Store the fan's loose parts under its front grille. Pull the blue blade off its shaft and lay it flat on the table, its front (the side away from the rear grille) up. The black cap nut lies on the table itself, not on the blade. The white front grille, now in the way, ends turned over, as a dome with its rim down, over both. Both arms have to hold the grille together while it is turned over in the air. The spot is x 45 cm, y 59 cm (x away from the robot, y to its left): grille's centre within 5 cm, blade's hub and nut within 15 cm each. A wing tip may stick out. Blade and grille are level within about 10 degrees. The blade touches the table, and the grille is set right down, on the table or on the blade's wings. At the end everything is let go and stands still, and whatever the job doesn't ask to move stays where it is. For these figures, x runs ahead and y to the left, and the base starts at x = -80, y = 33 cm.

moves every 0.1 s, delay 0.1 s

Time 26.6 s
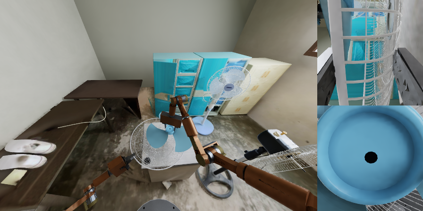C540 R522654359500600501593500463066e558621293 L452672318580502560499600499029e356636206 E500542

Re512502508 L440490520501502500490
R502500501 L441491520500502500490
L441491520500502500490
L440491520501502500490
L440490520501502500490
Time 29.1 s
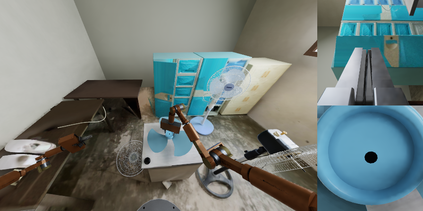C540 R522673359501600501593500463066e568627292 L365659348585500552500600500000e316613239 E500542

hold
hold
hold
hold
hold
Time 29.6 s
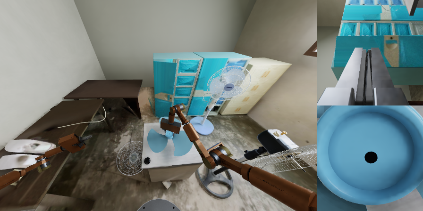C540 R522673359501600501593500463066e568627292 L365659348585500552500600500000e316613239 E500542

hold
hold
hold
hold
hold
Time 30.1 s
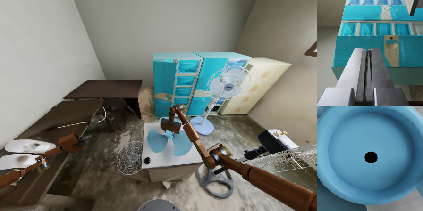C540 R522673359501600501593500463066e568627292 L365659348585500552500600500000e316613239 E500542

hold
hold
hold
hold
hold
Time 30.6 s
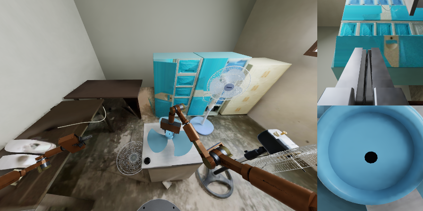C540 R522673359501600501593500463066e568627292 L365659348585500552500600500000e315612238 E500542

hold
L500507494498501502540
L500513487496502505540
L500525476492503510540
L500535468490504513540
L499537464489504514531
L499537464488504514509
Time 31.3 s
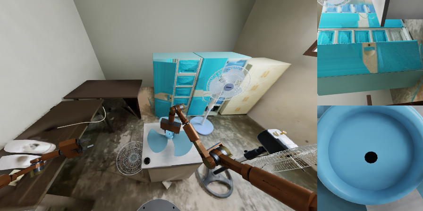C540 R522673359501600501593500463066e568627292 L366673335586523546481597486082e311606235 E500542

L499537464489505514500
L500537464489505514500
L499537464489504514500
L499537464489504513500
L499537464488505513500
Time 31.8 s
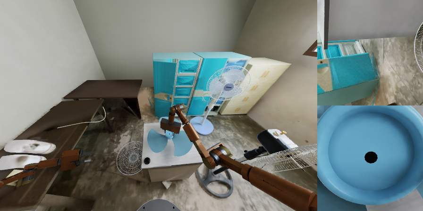C540 R522673359501600501593500463066e568627292 L365693316579554530455584469083e305596233 E500542

L499536465489505514500
L499535466490505514500
L500534466489505513500
L500525476492503509500
L499515487496502506500
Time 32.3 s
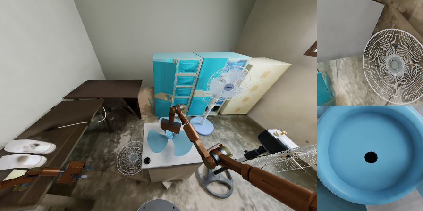C540 R522673359501600501593500463066e568627292 L365712297565575511435563458083e302591237 E500542

L500507493498501503500
hold
hold
hold
L504507501501500503500
L508515501502500505500
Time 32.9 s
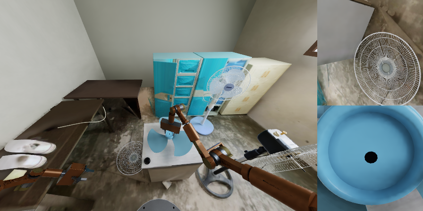C540 R522673359501600501593500463066e568627292 L365715296561578510431559458083e303592240 E500542

L516527502503499509500
L522537502504498512500
L525538503505499513500
L525539503504499513500
L526539505505499513500
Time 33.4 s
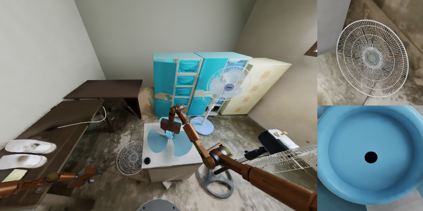C540 R522673359501600501593500463066e568627292 L376734295543589516421545458083e311600253 E500542

L525538507505499514500
L524537507505500514500
L525538511506500514500
L527539507504499513500
L527539504504498513500
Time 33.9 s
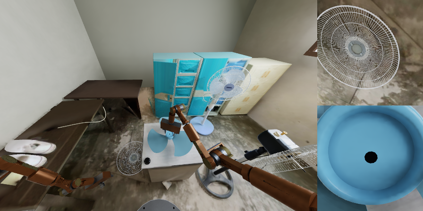C540 R523673359501600501593500463066e568627292 L388756297517595525412526460083e332613282 E500542

L525536503504499511500
L521533502503499509500
L514527503501499505500
L508522504500500502500e527515499
L504520505
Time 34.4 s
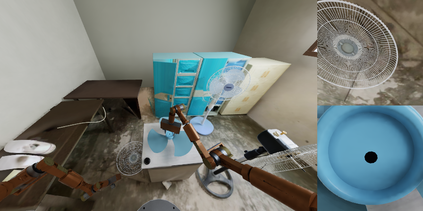C540 R522673359501600501593500463066e568627292 L396772300503595530410515459083e354628285 E500542

L502518506
L501518505
L501518505
L502518504
L502518505
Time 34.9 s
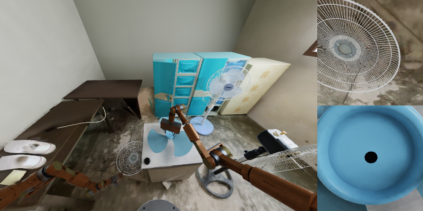C540 R522673359501600501593500463066e568627292 L397782304503595530410515459083e364634281 E500542

L502518504
L502518504
L502518504
L502518504
L502518504
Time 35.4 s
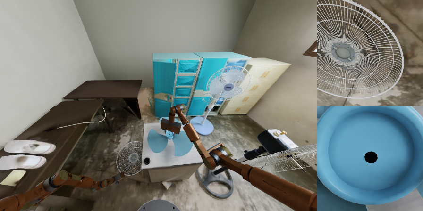C540 R522673359501600501593500463066e568627292 L397791307503595530410516459083e373640274 E500542

L502514499500500501500
L502509498
L502506501e521499517
L504506499e527499519
L499504505
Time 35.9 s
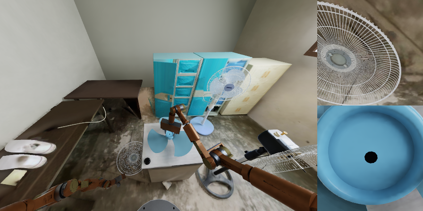C540 R522673359501600501593500463066e568627292 L397797305501596530411514457083e389645268 E500542

L498502509501503500500
L499502507e529504496
L501502503e526505493
L501501503e515504490
L501501502e506504490
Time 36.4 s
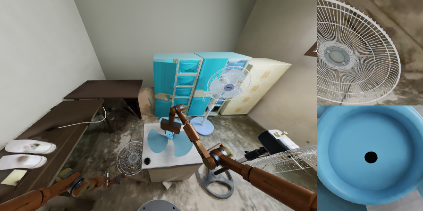C540 R522673359501600501593500463066e568627292 L396798307501595531410515458083e399645271 E500542

Le502503492
Le500502495
hold
hold
hold
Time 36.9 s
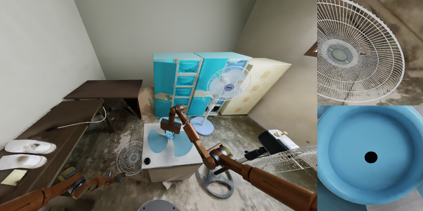C540 R522673359501600501593500463066e568627292 L397797309502595531410515459083e400645270 E500542

hold
hold
hold
hold
L500500499500499499500e500500500
L501501495499498498500e499500500
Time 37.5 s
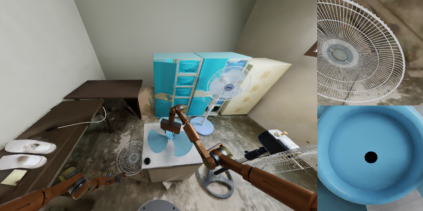C540 R522673359501600501593500463066e568627292 L397797310502595531410515459083e400646269 E500542

L503502491499496498500e498500499
L504503486498493498500e496501497
L505504481497491497500e495500497
L506504480498490495500e494501496
L506504479498488495500e493501495
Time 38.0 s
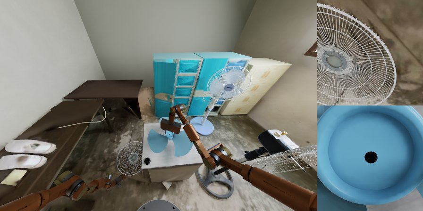C540 R522673359501600501593500463066e568627292 L400799301504596528418519447083e398646268 E500542

L506503479497486495500e491500496
L507502479497485494500e489500496
L506502481498484494500e489500495
L504501483498482495500e489500495
L503500487498482495500e486500495
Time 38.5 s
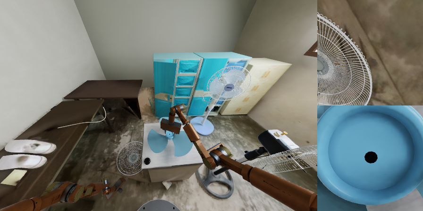C540 R522673359501600501593500463065e568627292 L404801291506597525439524424083e393646264 E500542

L500499490499481495500e485500494
L497498493499481495500e484499494
L493498496499480496500e483499493
L490497499499481497500e484499492
L486497500499481497500e482499492
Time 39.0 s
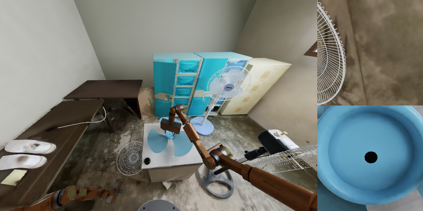C540 R522673359501600501593500463065e568627292 L402800288506597525471526408083e385646261 E500542

L483497503500481497500e484499492
L480497504501482498500e484499492
L478496504501484499500e484499491
L477496504500485499500e483498492
L476497503500485499500e486498492
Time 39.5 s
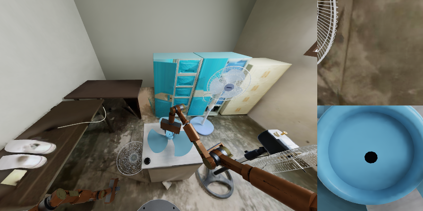C540 R522673359501600501593500463065e568627292 L393798290501596527500527404083e378646257 E500542

L477497503501488500500e488499493
L480497502500490500500e489499494
L483498502500492500500e491499495
L487498501501494500500e494499496
L493499500500497500500e496499498
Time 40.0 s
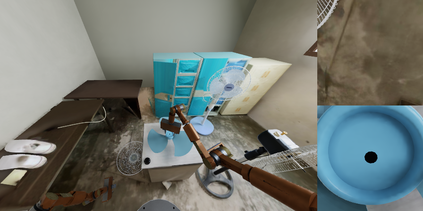C540 R522673359501600501593500463065e568627292 L382796291496596528520528406083e372645254 E500542

L497500500e499500499
hold
hold
hold
hold
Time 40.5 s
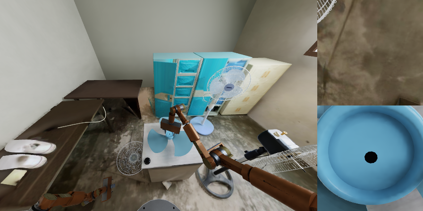C540 R522673359501600501593500463065e568627292 L381796291496596527521528406083e371645253 E500542

L501500500e500500500
L503499503501498499500e500500499
L506498506501495498500e501500499
L508497508501493497500e502501498
L509497511502491497500e503501498
L510497512502489496500e504501497
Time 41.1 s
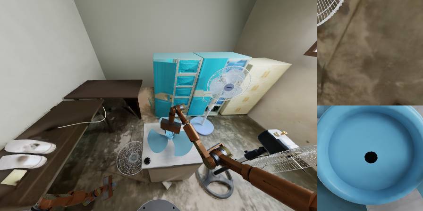C540 R522673359501600501593500463065e568627292 L384795295497596529531528409083e372645252 E500542

L511495514501488495500e503501496
L509495513501487495500e503502495
L507495513502484495500e505502495
L506496512501483495500e505502494
L504496510501483494500e506503493
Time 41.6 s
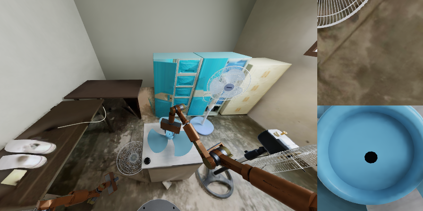C540 R522673359501600501593500463065e568627292 L388793302497595531557527422083e374646249 E500542

L501496507501482494500e505503491
L498498504500482494500e506503490
L497499501499481494500e507503490
L496500498499481494500e507503490
L494501494499481495500e507503489
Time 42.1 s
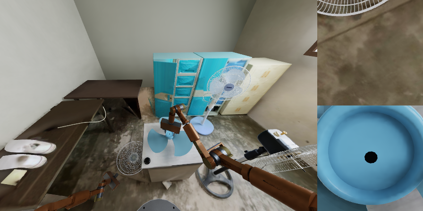C540 R522673359501600501593500463065e568627292 L387791304497595530583519447083e377647244 E500542

L493502490498482495500e508503488
L493504486498483494500e508503488
L494505484498482495500e508503488
L495505482497484496500e508502489
L495505481497486495500e508502489
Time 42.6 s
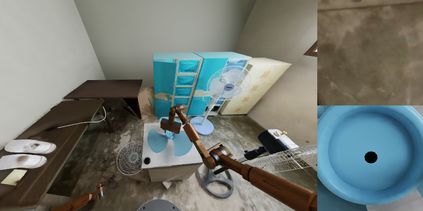C540 R522673359501600501593500463065e568627292 L383793297497597525597509476083e381649238 E500542

L495505481498486496500e507502489
L498504482498487497500e507501490
L499504483498491497500e506501492
L499504486499492497500e505501494
L499502490499494498500e503501496
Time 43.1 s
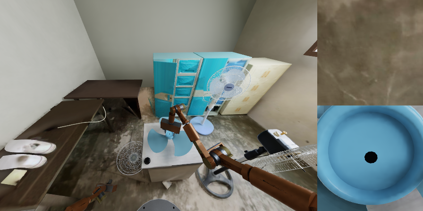C540 R522673359501600501593500463065e568627292 L381796288498598521600502496083e384649234 E500542

L500501495499497499500e502500498
Le501500500
hold
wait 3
R497495500 L504489499501499497500
R494489500 L508478499502498494500
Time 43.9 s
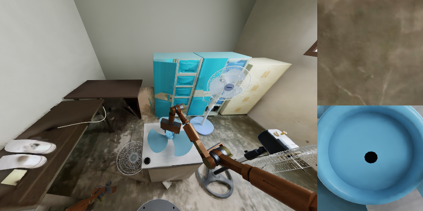C540 R522672359501600501593500463065e567626293 L383794287501598521600499499083e382648228 E500542

R488480501 L515461495502496490500
R484472501 L518445494503495486500
R483470500 L520441492503495485500
R483472500 L519441492503495485500
R488479501 L519441494504496485500
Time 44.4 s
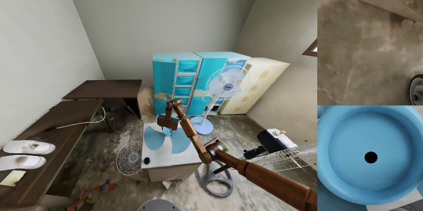C540 R514659359500600501593500463065e561621296 L393766286523593528596474507083e369640205 E500542

R492486501e487492500 L519441494504495485500
R496494500 L519440494503495485500
R498499499 L519440495503495485500e472474474
L519440496504495485500
L520440495504496485500
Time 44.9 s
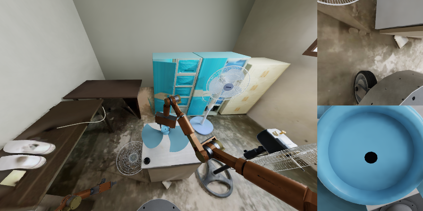C540 R512656359501600501593500463065e557618297 L404733284546581538584447513083e355627189 E500542

L520440496504495485500
L519441496504495485500
L520441495504495485500
L520440496503495485500
L522442498503495484500
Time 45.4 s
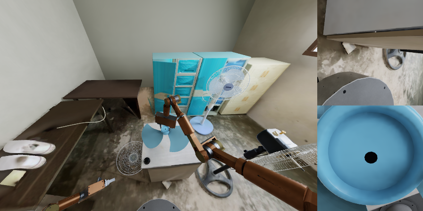C540 R512656359501600501593500463065e557618297 L415702283561563547565426515083e346616180 E500542

L524445501504495484500
L529451507504495484460
L533456513504494483460
L539462520504494481477
L543467525505494481500
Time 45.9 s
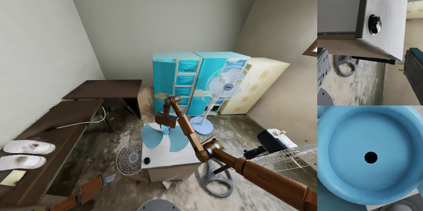C540 R512656359501600501593500463065e557618297 L433673288573535559534407514041e349614176 E500542

L547470530505493480500
L550472533505493479500
L549474534505494480500
L548475533505494481500
L541481531503495487500
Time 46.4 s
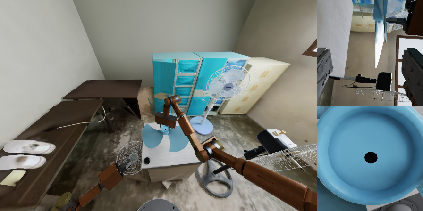C540 R512656359501600501593500463065e557618297 L459659304572502569497400506040e376629180 E500542

L535487529501497492500e518520527
L529493527501499496500e500519532
L525497525
L517498518
L511498511
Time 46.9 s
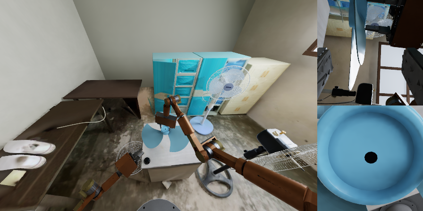C540 R512656359501600501593500463065e558618297 L473655318570495571489401504040e386638191 E500542

L505499505e493504510
L502500502e492502506
L500500501
hold
hold
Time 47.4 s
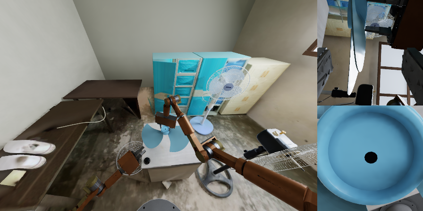C540 R512656359501600501593500463065e557618297 L475656319570496571490401505040e385640195 E500542

hold
L502502502500500499500
L504503505500500498500
L509504510500500496500
L512505514499500495500
L514501515499500497500e505508519
L515498515e498508522
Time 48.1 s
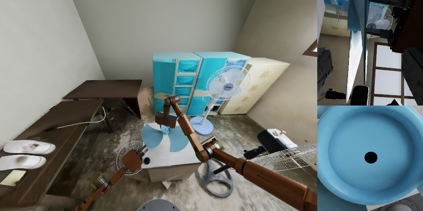C540 R512656359501600501593500463065e558618297 L480657324570493571484401506040e391642200 E500542

L514497515
L514497515
L510498511
L506499507
L503499503500500499460
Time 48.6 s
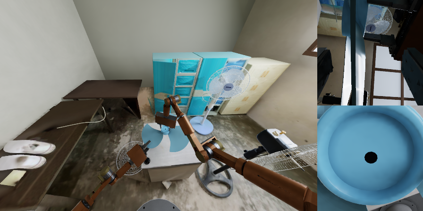C540 R512656359501600501593500463065e557618297 L485657330570492571484401505040e392645208 E500542

L501499501500500499460e496501504
L500500500500500500482e494501504
L500499500500500499494
L500499500500500499494
L500500500500500500494
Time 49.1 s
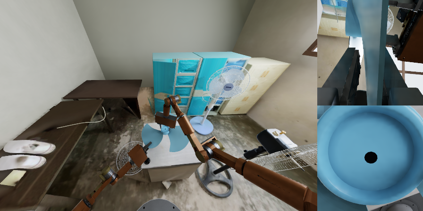C540 R512655359500600501593500462065e557618297 L486658331570493571485401505007e392645208 E500542

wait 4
L500499500499499500494
L500499500499498500494
L500500500500498499494
L500500500500498499494
L500500500499497500494e499499499
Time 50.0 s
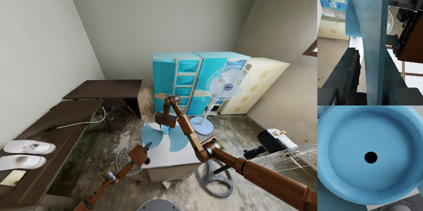C540 R512655360500600502593501464065e557618297 L486657330568493573485401504007e395645207 E500542

Le498500500
L499500501499498499494
L499500501499497499494
Le500500499
Le495501503
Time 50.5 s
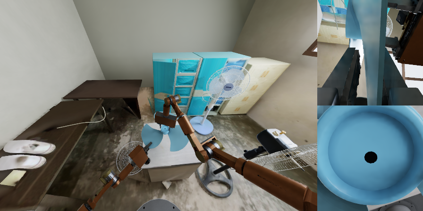C540 R512655360500600502593501464065e557618297 L487657330565493576485401504007e396644205 E500542

hold
hold
hold
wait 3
R500500500500500500519
R500500500500500500519
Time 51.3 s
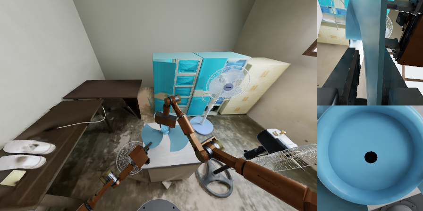C540 R512655359500600502592501462070e557618297 L486657330565493576483402506007e395644206 E500542

R500500500500499500513
hold
hold
hold
hold
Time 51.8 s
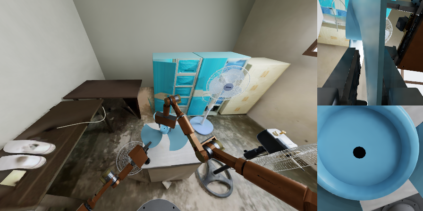C540 R512655359500600502592501461084e557618296 L485658331564494577483402506007e395644206 E500542

hold
R500495500
R501490500
R503483500
R504477499
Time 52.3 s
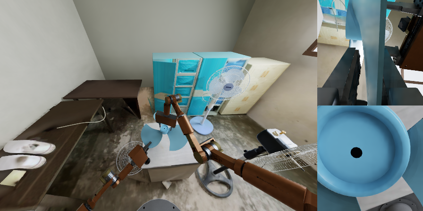C540 R513651360500600502593500462084e555618294 L485658331564494577483402506007e395644205 E500542

R519483499503500500500
R535490502506500500500
R551498503509501500500e542530499
R560503503510500500500e554535497
R565505503511500499500
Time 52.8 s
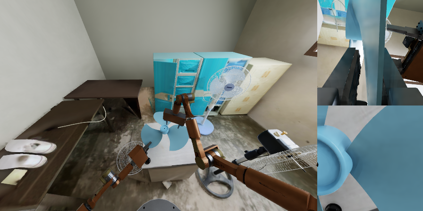C540 R533646360499599515593506463084e561625288 L485658331564494577483402506007e395644206 E500542

R564504502511500499500
R563504502511500500500
R563504502511501500500e552523483
R562504502511501499500e552520481
R561504503510500499500
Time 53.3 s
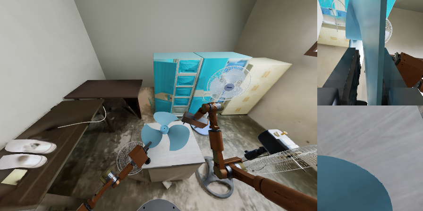C540 R567647362501593536593513464084e585638281 L485658331564494576483402506007e395644206 E500542

R544503501507500500500
R529502500505500500500
R513502500
R503501500
hold
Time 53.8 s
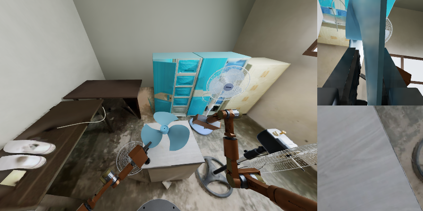C540 R581648362500590543593516466084e597643274 L485658331564494576483402506007e395644205 E500542

hold
hold
L491499498500498500494
L482498497499496499494
L466497494498493497494
L454496491498491496494
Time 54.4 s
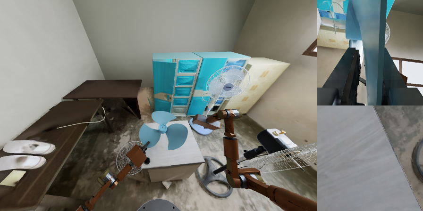C540 R581648362500590543593516466084e597643274 L478655330559492580481402505007e396642200 E500542

L450497489498490496494
L450497489498489496494
L450497489498489496494
L450496489498489495494e501484473
L450496490498489495494e498485476
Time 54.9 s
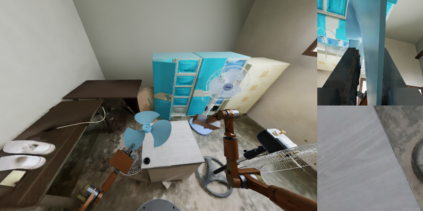C540 R581648362500590543593516466084e597643274 L453653325543491590473404504007e399634184 E500542

L450496490498490496494
L450496489498490496494
L450496489498489496494
L450496490498489496494
L451496490498490496494
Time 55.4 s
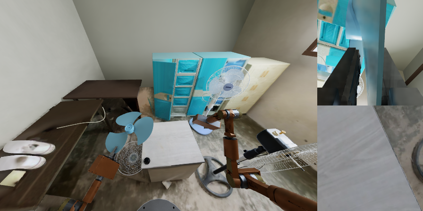C540 R581648362500590543593516466084e597643274 L423651320521492597465406500007e400625172 E500542

L458497490499492500494
L464498490499493503494
L473500491498495508494
L480502491498497512494
L488503491499499516494
